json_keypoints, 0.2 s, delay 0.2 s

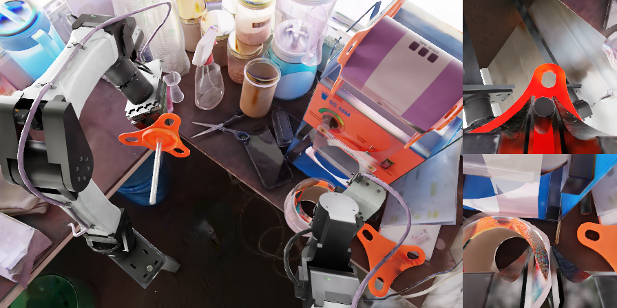R 333 -113 121, 83 1 -56, 3 -100 3, 18. L 240 284 141, 8 -46 -88, 63 -67 41, 17. Camera 77 -30 798, 30 23 -92, 61 -79 0
{"right": {"points": [233.3, -113.2, 188.5, 332.0, -93.8, 120.4, 333.1, -131.4, 121.7]}, "left": {"points": [230.0, 338.7, 246.6, 251.8, 271.2, 148.1, 228.6, 295.9, 133.0]}}

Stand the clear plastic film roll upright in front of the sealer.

{"right": {"points": [240.6, -111.5, 187.4, 343.0, -102.4, 124.8, 343.0, -122.4, 125.1]}, "left": {"points": [221.4, 342.7, 257.2, 232.4, 292.9, 148.1, 220.0, 307.5, 142.1]}}
